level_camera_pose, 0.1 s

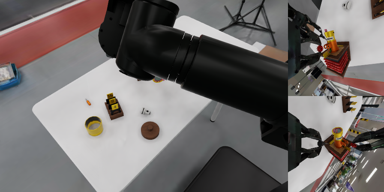R 174 693 695, -59 40 70, 52 -48 71, 28. L 43 572 717, 38 75 54, -27 -47 84, 33. Camera 789, 0 77 63, 100 0 0
R543673424441540570552452571028 L511643429538575554473453584033

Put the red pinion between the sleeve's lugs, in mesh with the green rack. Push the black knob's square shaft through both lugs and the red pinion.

R543673424441540570552452571000 L512645430539575554476452584000
